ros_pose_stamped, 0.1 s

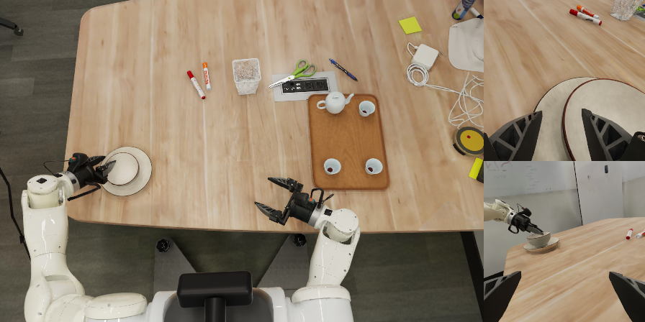R 362 -128 107, 47 88 -9, 86 -48 -18, 89. L 506 393 62, 64 -48 -60, -50 -85 16, 41. Camera 32 -44 1266, 36 -1 -93, -4 -100 0
right_pose: {position: {x: 0.3618, y: -0.1285, z: 0.1070}, orientation: {x: -0.664, y: -0.319, z: -0.546, w: 0.398}}
right_gripper: {position: 0.0891}
left_pose: {position: {x: 0.5057, y: 0.3934, z: 0.0620}, orientation: {x: 0.873, y: -0.200, z: 0.406, w: 0.182}}
left_gripper: {position: 0.0409}

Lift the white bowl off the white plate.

left_pose: {position: {x: 0.5116, y: 0.3877, z: 0.0554}, orientation: {x: 0.874, y: -0.197, z: 0.403, w: 0.188}}
left_gripper: {position: 0.0000}
